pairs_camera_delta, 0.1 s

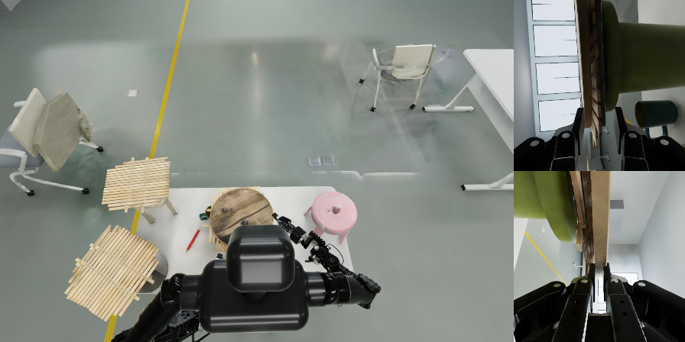R 88 217 1227, -73 -59 35, 1 -53 -85, 10. L -165 387 1128, 31 -72 63, -6 64 76, 31. Camera 1431, 2 -52 -85

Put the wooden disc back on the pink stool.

R: position x=+9 y=+0 z=+1 rotation rx=-0.1 ry=+0.0 rz=+0.1 grip=+16 | L: position x=+0 y=+0 z=+0 rotation rx=-0.1 ry=+0.0 rz=-0.1 grip=+1
